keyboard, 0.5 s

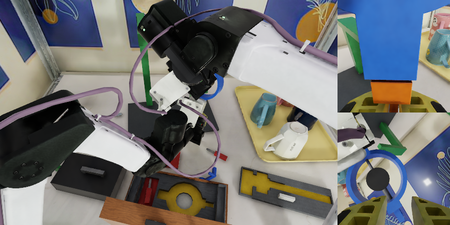R 51 299 420, 10 64 76, -67 -52 53, 23. L 88 472 453, 54 18 82, 83 -1 -55, 8. Camera 606, -1 71 70, 100 1 0

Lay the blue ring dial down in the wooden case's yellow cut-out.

R> w1 x1 L> d1 s1 x8
